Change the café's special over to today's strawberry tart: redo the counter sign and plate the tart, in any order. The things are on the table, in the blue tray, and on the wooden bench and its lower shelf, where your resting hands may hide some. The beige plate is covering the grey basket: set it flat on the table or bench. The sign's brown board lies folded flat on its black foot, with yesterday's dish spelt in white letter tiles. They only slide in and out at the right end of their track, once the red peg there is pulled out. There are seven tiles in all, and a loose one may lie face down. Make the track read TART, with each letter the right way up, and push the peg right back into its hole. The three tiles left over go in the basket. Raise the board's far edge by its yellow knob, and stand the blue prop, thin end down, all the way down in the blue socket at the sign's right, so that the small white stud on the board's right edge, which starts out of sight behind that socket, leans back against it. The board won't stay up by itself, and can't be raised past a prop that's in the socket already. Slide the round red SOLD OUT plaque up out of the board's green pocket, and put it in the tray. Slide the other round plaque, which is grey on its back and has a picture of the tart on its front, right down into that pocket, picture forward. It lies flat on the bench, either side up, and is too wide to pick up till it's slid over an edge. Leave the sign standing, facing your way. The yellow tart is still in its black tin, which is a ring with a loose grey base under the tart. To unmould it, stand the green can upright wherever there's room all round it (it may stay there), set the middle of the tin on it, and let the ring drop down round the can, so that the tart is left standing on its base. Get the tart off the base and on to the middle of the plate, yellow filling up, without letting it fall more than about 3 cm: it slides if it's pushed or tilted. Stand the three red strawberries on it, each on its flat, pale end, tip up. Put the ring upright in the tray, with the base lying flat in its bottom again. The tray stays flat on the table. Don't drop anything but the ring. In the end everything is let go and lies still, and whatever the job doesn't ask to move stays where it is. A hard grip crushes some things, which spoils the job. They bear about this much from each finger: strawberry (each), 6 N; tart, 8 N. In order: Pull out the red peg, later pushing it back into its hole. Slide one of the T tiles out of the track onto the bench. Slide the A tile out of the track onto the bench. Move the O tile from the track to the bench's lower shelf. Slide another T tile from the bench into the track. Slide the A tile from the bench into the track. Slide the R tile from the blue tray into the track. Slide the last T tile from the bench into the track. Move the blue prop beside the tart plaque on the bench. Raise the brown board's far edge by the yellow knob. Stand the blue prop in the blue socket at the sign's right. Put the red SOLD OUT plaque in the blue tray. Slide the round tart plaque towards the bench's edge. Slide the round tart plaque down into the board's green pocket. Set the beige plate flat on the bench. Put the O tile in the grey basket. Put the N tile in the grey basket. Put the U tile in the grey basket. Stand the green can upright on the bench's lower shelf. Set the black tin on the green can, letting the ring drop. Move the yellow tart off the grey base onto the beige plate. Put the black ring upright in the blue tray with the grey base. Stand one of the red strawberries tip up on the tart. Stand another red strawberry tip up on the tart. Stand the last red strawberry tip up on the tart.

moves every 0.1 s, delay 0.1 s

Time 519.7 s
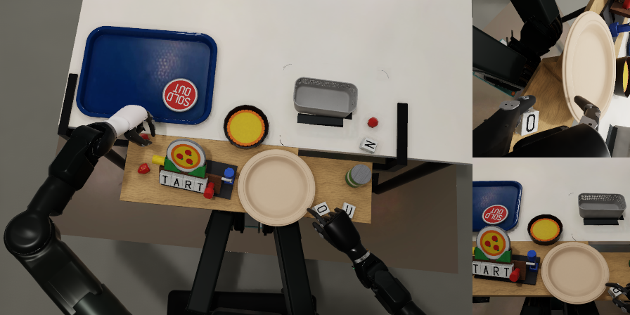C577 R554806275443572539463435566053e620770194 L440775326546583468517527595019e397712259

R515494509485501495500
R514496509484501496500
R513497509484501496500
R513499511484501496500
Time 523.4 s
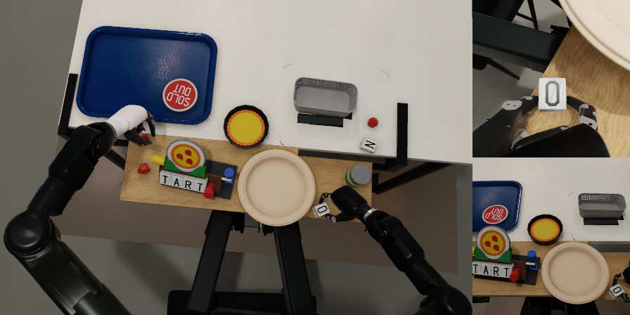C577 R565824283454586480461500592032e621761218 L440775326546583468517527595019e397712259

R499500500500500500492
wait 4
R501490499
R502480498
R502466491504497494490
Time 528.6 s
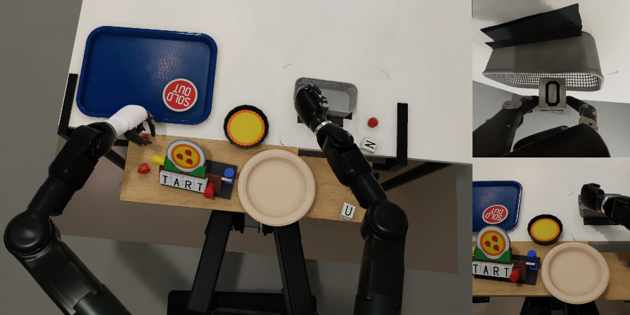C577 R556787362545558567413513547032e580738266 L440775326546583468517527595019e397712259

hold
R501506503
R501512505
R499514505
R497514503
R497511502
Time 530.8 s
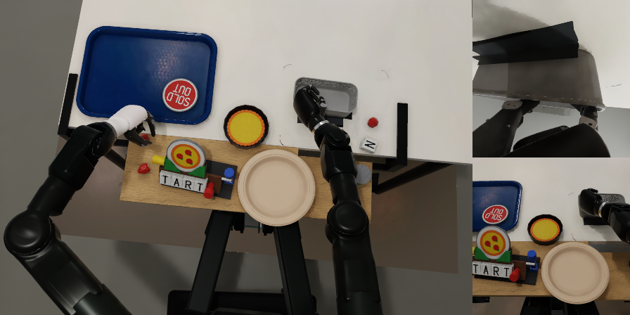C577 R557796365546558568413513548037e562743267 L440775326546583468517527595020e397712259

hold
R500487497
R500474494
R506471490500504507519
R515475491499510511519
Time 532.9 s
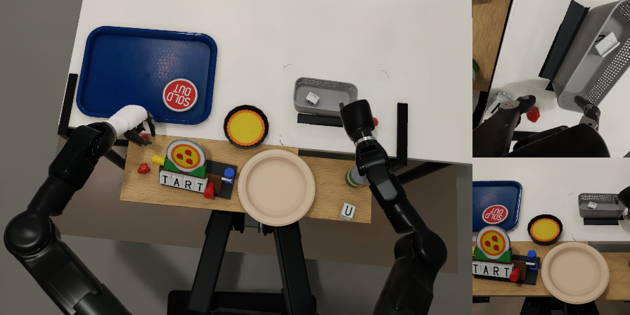C577 R578788344509595529471475592053e604748251 L440775326546583468517527595020e397712259

R522508484495513516500
R524509484494514515500
R522509484494513515500
R522508484495513516500e505516483
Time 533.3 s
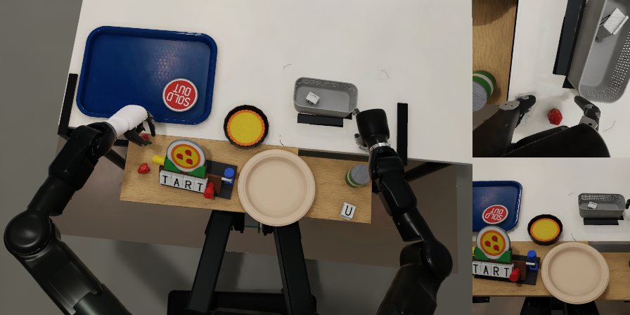C577 R585790339492597523493477597053e607751245 L440775326546583468517527595020e397712259

R522509484495514516500e503518483
R520512484494514516500
R515513485494512515500
R514510489496510513500
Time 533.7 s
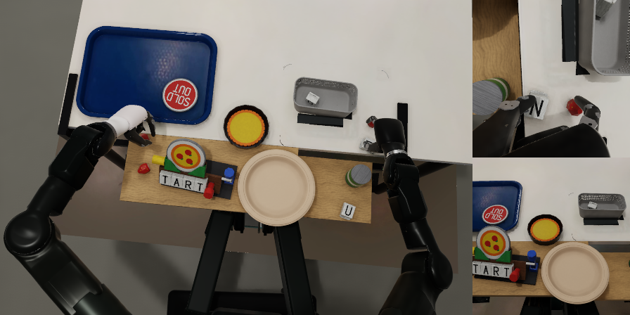C577 R592793334476595520515484598053e609756240 L440775326546583468517527595020e397712259

R512509490496509510500
R510509492496508509500e495513493
R507507493497506509500e492514495
R503507494498506509500
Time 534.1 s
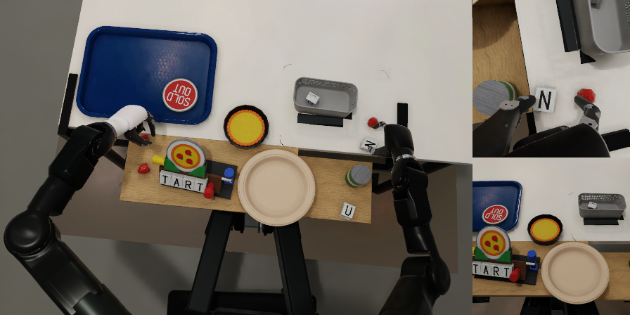C577 R597795331466592519528490595053e609759237 L440775326546583468517527595020e397712259

R502508494497505508500
R503506495497504506500
R502505497498505507500
R501506498498506509500e488511500
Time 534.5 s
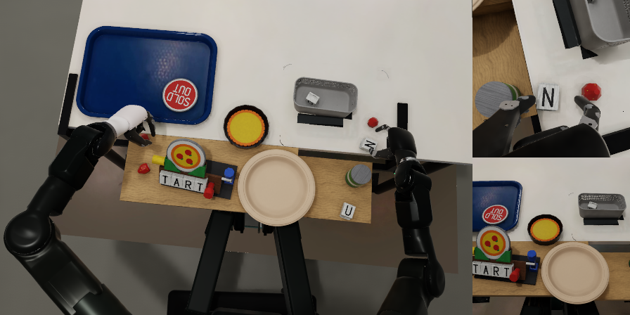C577 R598797330459589520534495594053e607762236 L440775326546583468517527595020e397712259

R500505498498504506500e489510500
R497504498499502504500
R497502499
hold
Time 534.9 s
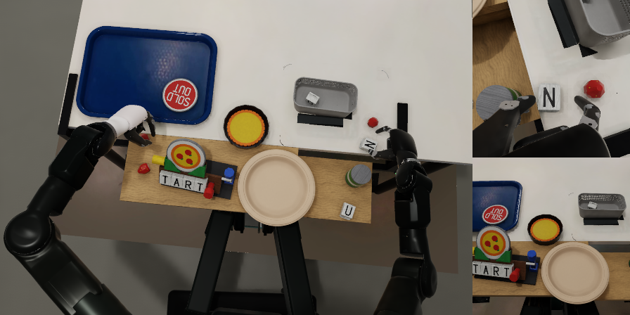C577 R598798329454587521539499592053e605765236 L440775326546583468517527595020e397712259

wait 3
R500508496
R500514494498500500500
R499516493
R500509496
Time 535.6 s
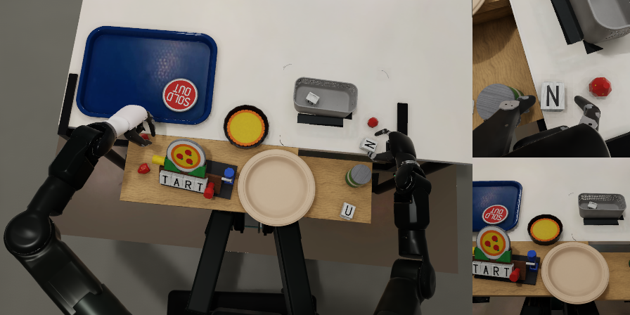C577 R598801328454586520540501592053e604766235 L440775326546583468517527595020e397712259

R500508499e489510499
R501508500e487510500
R496510500
R497510499
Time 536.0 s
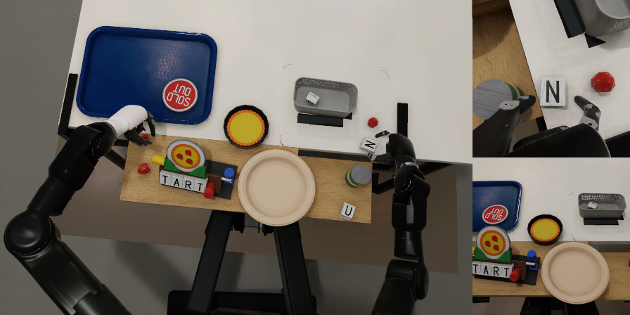C577 R599804328455587520540500592053e601769235 L440775326546583468517527595020e397712259

R501508499
R501503503
R501499505e491503505
R501498504501500499463e491503504
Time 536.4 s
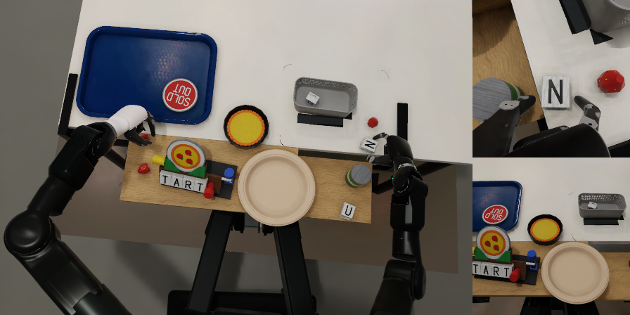C577 R600807327455587519540501592053e600769235 L440775326546583468517527595020e397712259

R497500502501500501463
R497500501501500501485
R499499501500500500492
R499499501500500500492
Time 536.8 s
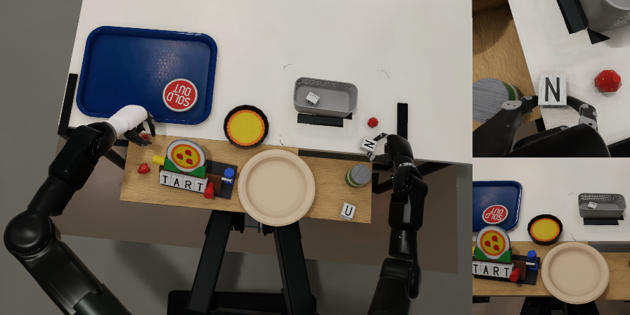C577 R599807328455587520540500592032e598770236 L440775326546583468517527595020e397712259

R500499501500500500492
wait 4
R499489501
R498479501501499499490
R497471504502494493490
R498470505503490486490
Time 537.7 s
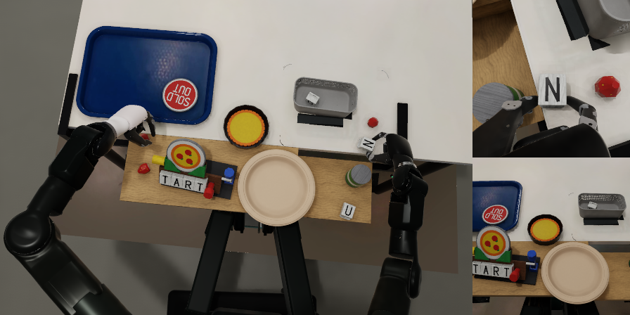C577 R598803328455587518538500592032e599770236 L440775326546583468517527595020e397712259

R496472508503488483490e501491509
R492475510503487483490e497492511
R487477513503487486490
R484480513503487485490
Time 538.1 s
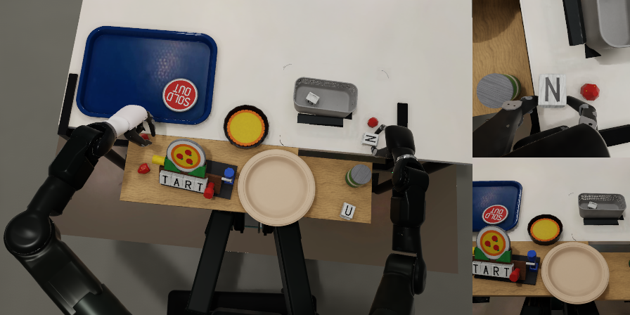C577 R597794330473595515523491597032e600766239 L440775326546583468517527595020e397712259

R486483513503487484490
R486484513503487485490
R486485514503487484490
R487484516504487484490
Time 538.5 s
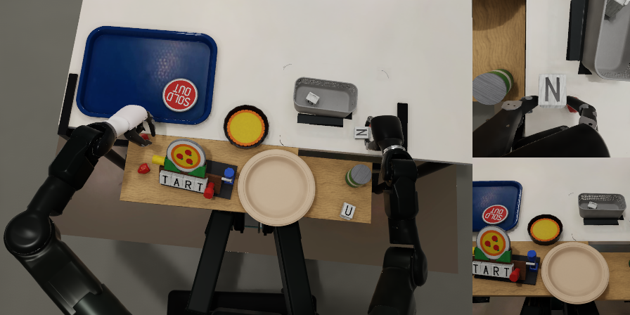C577 R591789335490598514502486599032e599762243 L440775326546583468517527595020e397712259

R487485516504487484490
R488485515503488484490
R487487515503488484490
R486487516504487484490
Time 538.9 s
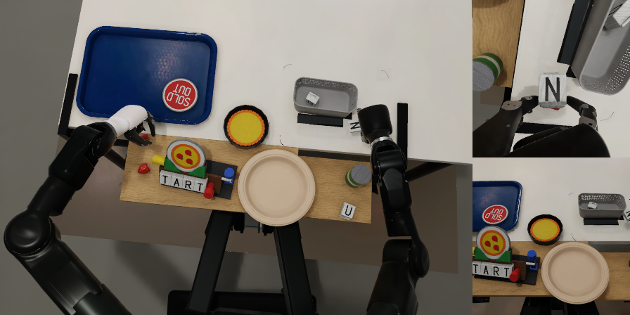C577 R586785340512598518480484597032e598757249 L440775326546583468517527595020e397712259

R485489515503487484490
R484490515503487484490
R482491516503487484490
R480493516503487485490
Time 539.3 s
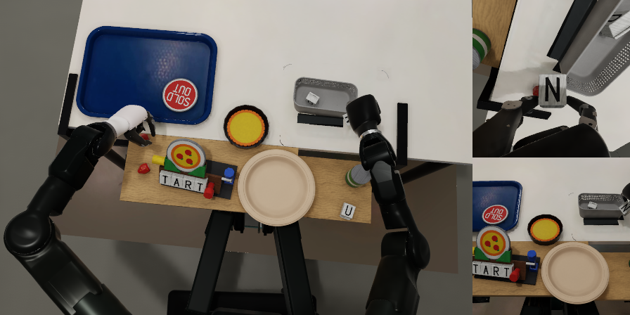C577 R581782346530592525460488591032e596752253 L440775326546583468517527595020e397712259

R480494515503487485490
R481494515503486484490e495481513
R483496514503486484490e495479513
R486495515503487484490
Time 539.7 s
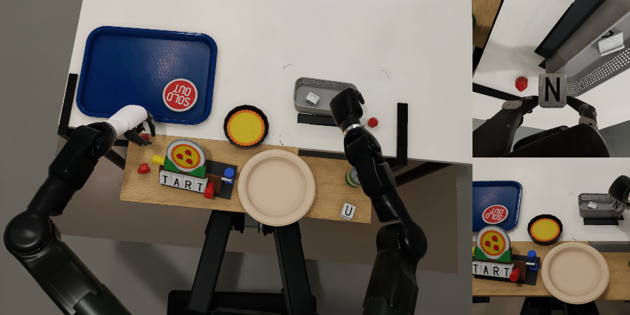C577 R575782350541585534444495583032e593748257 L440775326546583468517527595020e397712259

R488496515503488484490
R487499514503488484490
R483503513502487484490
R484506512502487484490e486485511
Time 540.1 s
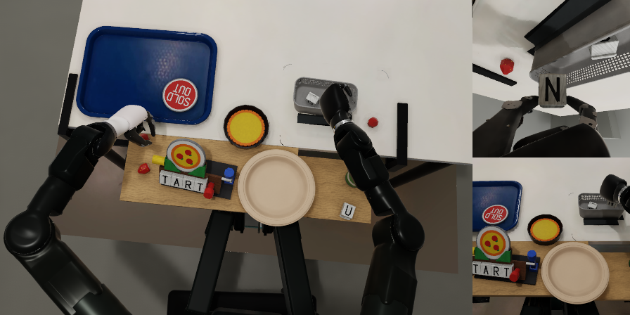C577 R572781356553572544431506573032e589743261 L440775326546583468517527595020e397712259

R486510511502487485490e486487510
R490510511503487484490
R494515510502491488490
R495519507501495494490
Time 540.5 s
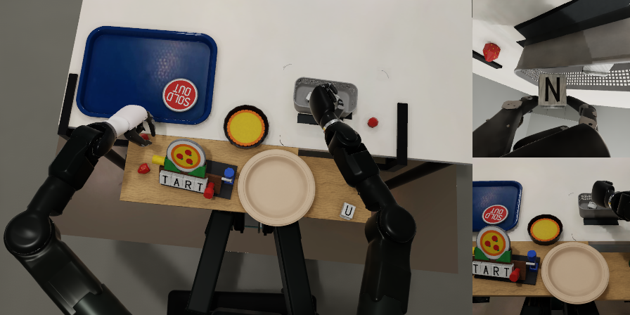C577 R568787360558558556422521559032e583740264 L440775326546583468517527595020e397712259

R496518504500497497490
R496511502
R498509502
R498509503
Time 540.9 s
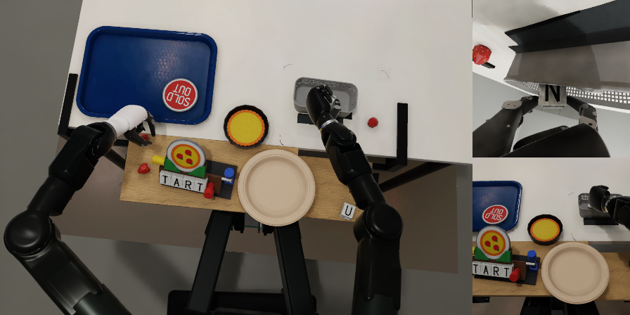C577 R567791362559557558421523557032e578741265 L440775326546583468517527595020e397712259

R498510503
R497509503
R497505502
R496506501
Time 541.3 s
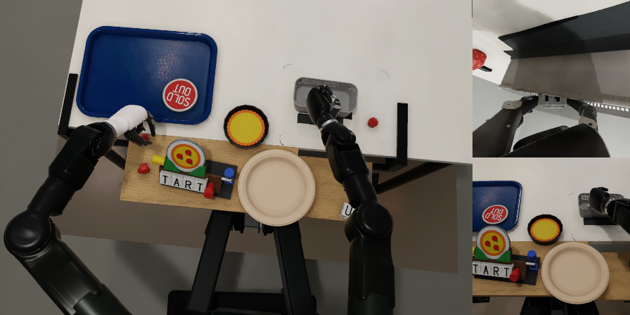C577 R568794363559557558422522558032e572743266 L440775326546583468517527595020e397712259

R496507502
R497508502
R495507500
R493507498
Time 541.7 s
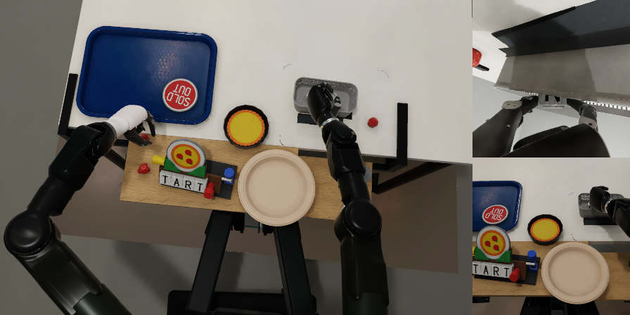C577 R569794365559556559422521558032e567742267 L440775326546583468517527595020e397712259

R494507497
R494507497499499500515e503503499
R495507497499499500515e504503499
R495507496499499500509e505503499
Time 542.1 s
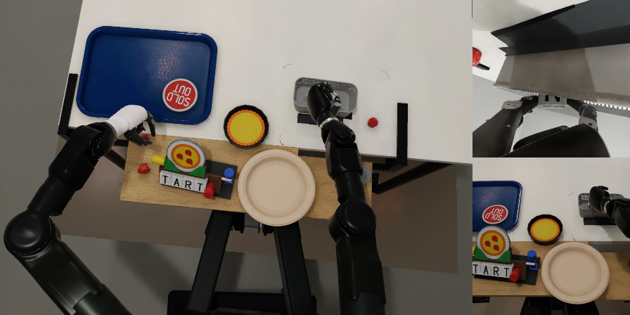C577 R569794365560555559422522559034e564742267 L440775326546583468517527595020e397712259

R496507496e505502499
R500507496
R504506497
R503505497
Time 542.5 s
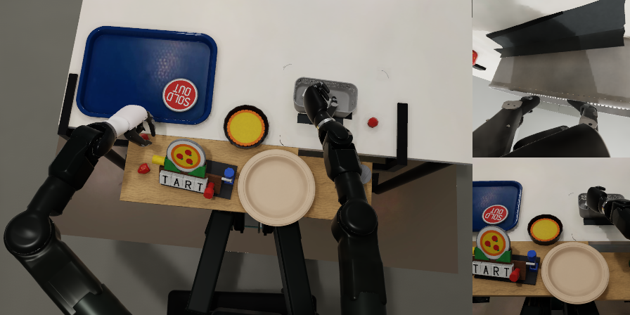C577 R566794365558555560421521557037e565742267 L440775326546583468517527595020e397712259

R503505497
R502506497
R502506497
R502505497
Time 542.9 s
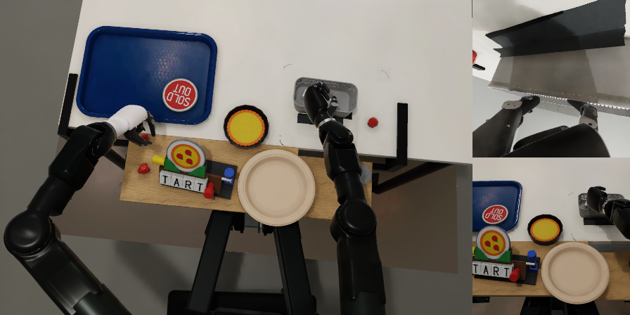C577 R566794365558555560421521557037e564742267 L440775326546583468517527595020e397712259

R502505496
R502506496
R504506497e502501499
R502505497
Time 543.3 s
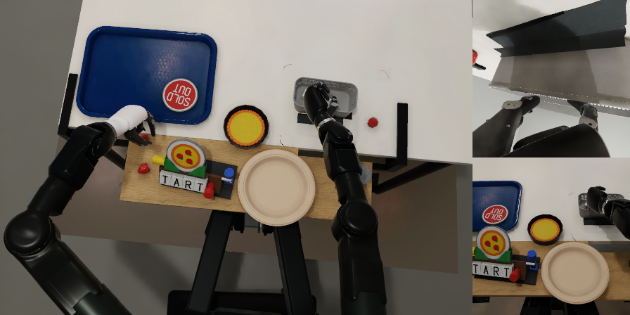C577 R566794365558555560421521557037e565742267 L440775326546583468517527595020e397712259

R501505497
R503505497
R502505497
R502505497
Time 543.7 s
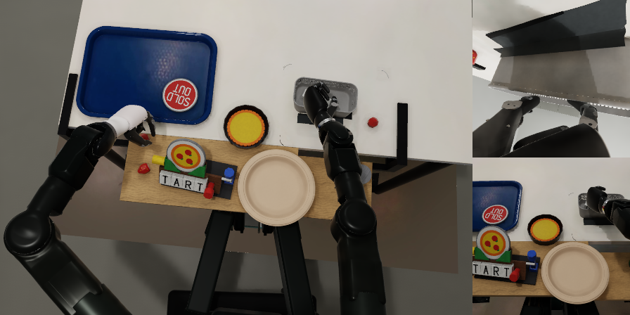C577 R566794365558555560421521557037e565742267 L440775326546583468517527595020e397712259

R502505497
R502493494
R502480491
R505477488499503506524
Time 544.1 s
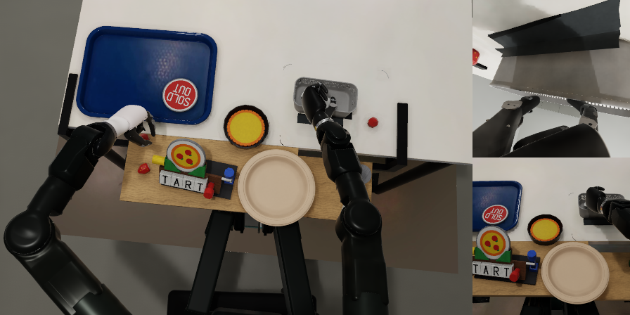C577 R564794363559556558421524557037e571742266 L440775326546583468517527595020e397712259

R508473490500507510524
R510475488501510514513
R508480484500511516500
R511485480500512516500e535497488
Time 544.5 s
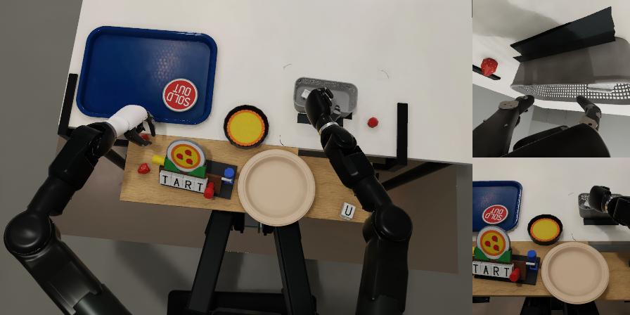C577 R566790357555567551424515563058e584740264 L440775326546583468517527595020e397712259

R512486478500512516500e534497486
R512486477500512515500
R513488475499512516500
R512490473499512516500
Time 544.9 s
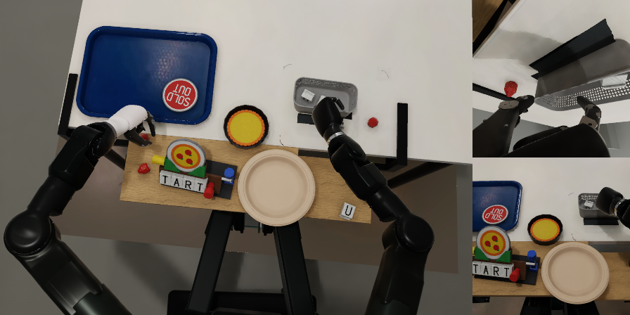C577 R568789347546579540432502574058e596742258 L440775326546583468517527595020e397712259

R513492472499513516500
R512494470498513516500
R511495469498512516500
R510495469498512517500
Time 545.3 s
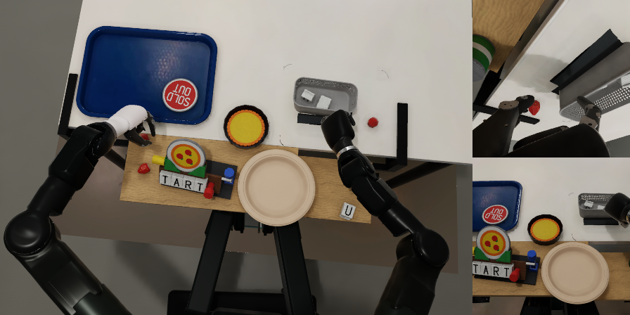C577 R570789336532590531446491583058e605747250 L440775326546583468517527595020e397712259

R510497469498512517500
R511498468497512516500
R512500467497512516500e512525468
R512500467497512516500e509529465
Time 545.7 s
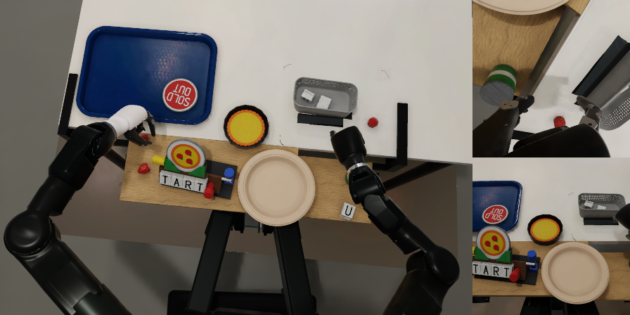C577 R573790324515596523462484591058e611753240 L440775326546583468517527595020e397712259

R510504466497513517500
R507506465497512517500
R508505466497512517500
R510506467496512516500e498527462
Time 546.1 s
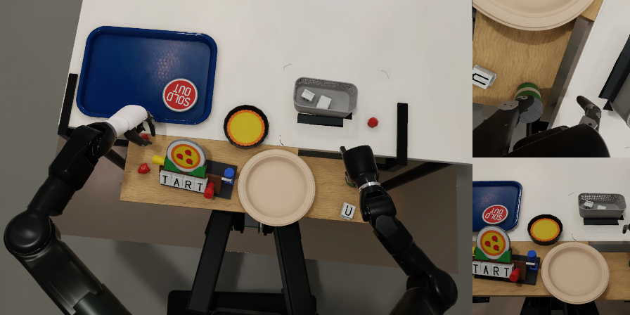C577 R576793310494598518483481597058e613764225 L440775326546583468517527595021e397712259

R509507466496512516500e491532461
R504510466497511518500
R503511467497511518500
R506512469496512517500e483526462
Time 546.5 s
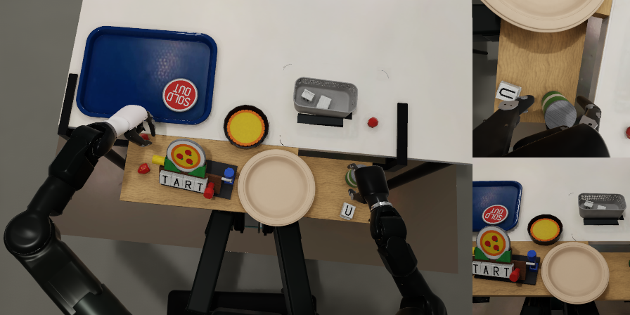C577 R580798298476596516502484599058e610775211 L440775326546583468517527595021e397712259

R505512470497512517500
R503516471497511518500
R504517474497511517500
R503509484498508510500e477517481
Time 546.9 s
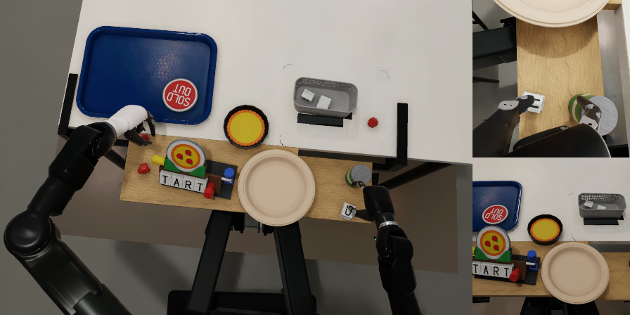C577 R582805287457589517519491598058e603783198 L440775326546583468517527595021e397712259

R502508489498506508500e473517487
R498508492499506510500
R499509493499506510500
R500507493500505508500
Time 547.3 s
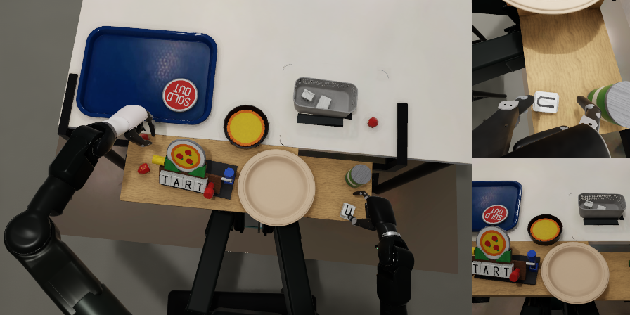C577 R583810283450585518527496596058e596788192 L440775326546583468517527595021e397712259

R500503497501503506500e478510498
R500501500501502504500e475511503
R497501503500503504500
R496499503500502504500
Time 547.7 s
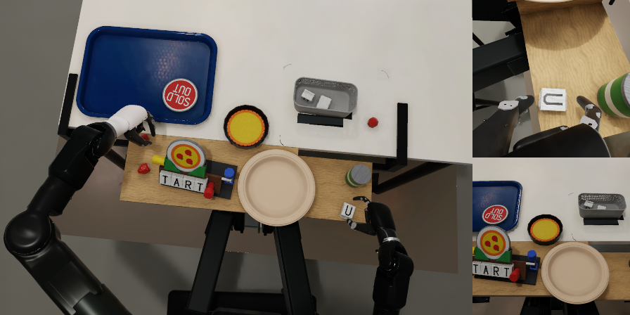C577 R583815281445581519532499595058e589791189 L440775326546583468517527595021e397712259

R499498503501501503500
R500499503501501503500e485505506
R500497503e483505507
R498494505
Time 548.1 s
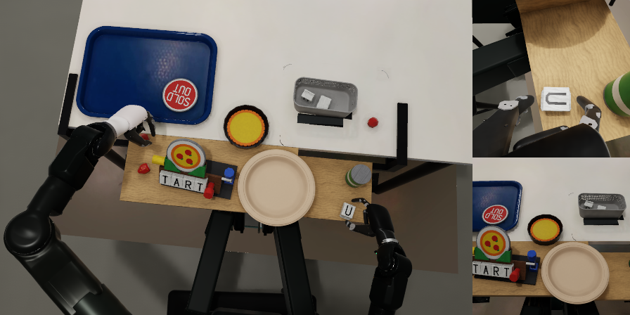C577 R583818280443580519533501594058e585792189 L440775326546583468517527595021e397712259

R499491506
R501490505
R501490505
R501490505
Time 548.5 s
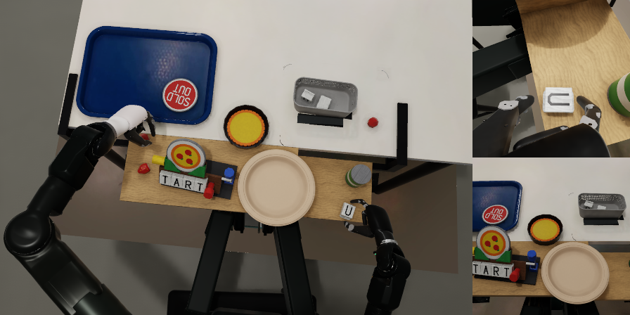C577 R582819280441579519534502594058e582793190 L440775326546583468517527595021e397712259

R501492505
R501495503
R501497501
hold
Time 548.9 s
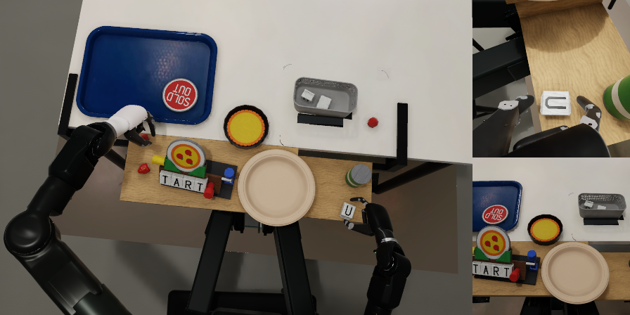C577 R582817281441578520534501594058e582793190 L440775326546583468517527595021e397712259

hold
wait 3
R501507500
R501512500500501499500
R501512499
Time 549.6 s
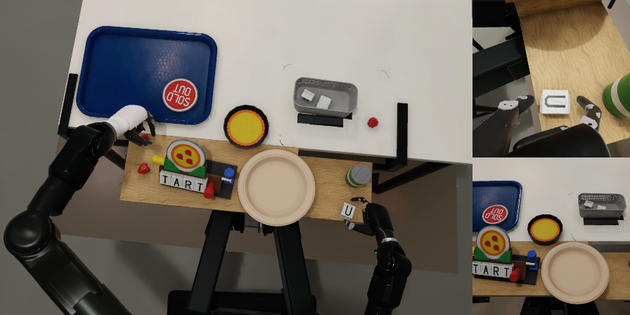C577 R583818281442579520534501594058e582793190 L440775326546583468517527595021e397712259

R499510499
R498510499
R498511499e491502500
R498510499e491502500
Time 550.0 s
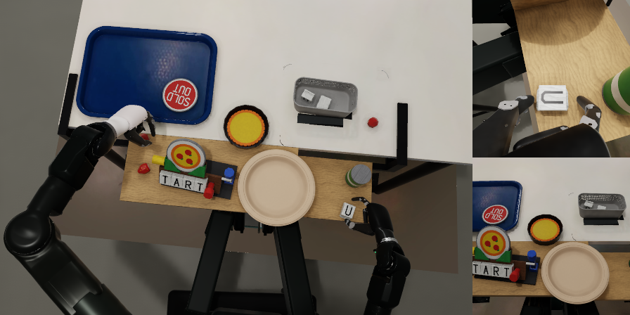C577 R583821281443579521535500594058e582793190 L440775326546583468517527595021e397712259

R498508499
R499504502
R500501505
R500500504501500500463
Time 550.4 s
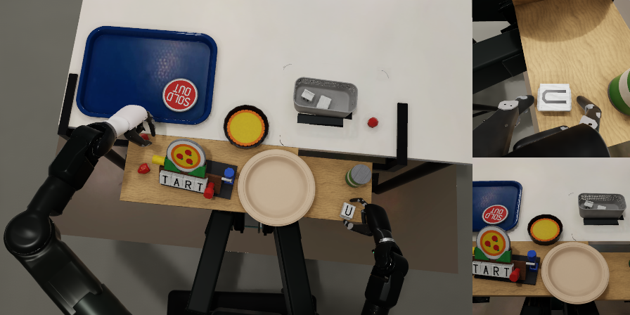C577 R583823281442579520535502594058e580794190 L440775326546583468517527595021e397712259

R500499503501500500463
R499500501501500500485
R499500501501500500492
R499500501501500500492
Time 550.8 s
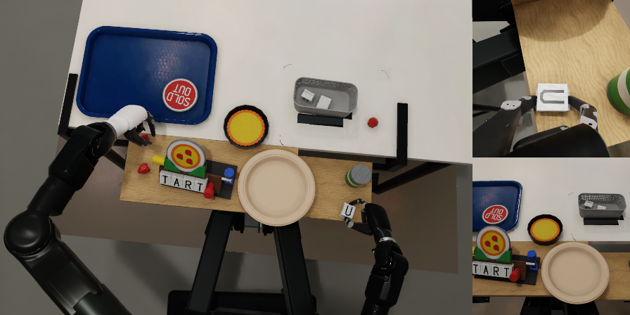C577 R583823281442579520535501594036e580794191 L440775326546583468517527595021e397712259

R499500501501500500492
hold
hold
hold
